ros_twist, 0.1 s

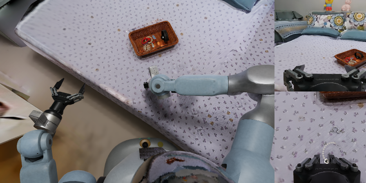R 480 -41 28, 39 9 -92, 23 -97 0, 22. L 419 318 264, 92 -29 -26, -29 -96 3, 104. Camera 123 46 926, 33 -2 -94, -5 -100 0

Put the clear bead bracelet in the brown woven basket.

right_twist: {linear: {x: 0.004, y: 0.001, z: -0.024}, angular: {x: 0.00, y: 0.00, z: 0.00}}
right_gripper: {position: 0.022}
left_twist: {linear: {x: 0.000, y: 0.000, z: 0.000}, angular: {x: 0.00, y: 0.00, z: 0.00}}
left_gripper: {position: 0.104}
